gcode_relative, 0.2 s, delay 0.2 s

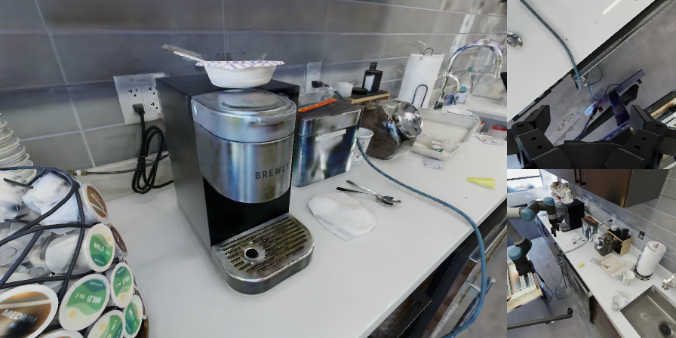R 382 -115 296, 0 2 -100, -63 -78 -1, 85. Camera 349 619 411, 72 -49 -48, -56 -83 0

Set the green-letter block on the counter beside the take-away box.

G91 G1 X31.8 Y-42.6 Z-19.1 A0.1 B-0.2 C0.9 S85.0
